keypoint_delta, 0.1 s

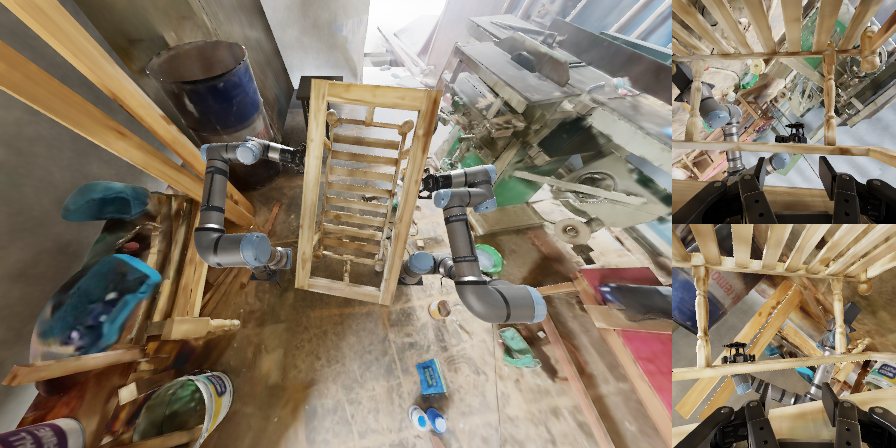R 325 676 568, -95 32 5, 17 62 -77, 55. L -95 637 683, 96 25 -10, 24 -66 71, 57. Camera 1390, -1 87 49, 100 1 0

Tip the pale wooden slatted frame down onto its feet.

R504504524500497505500499495 L504504521500497507500500497
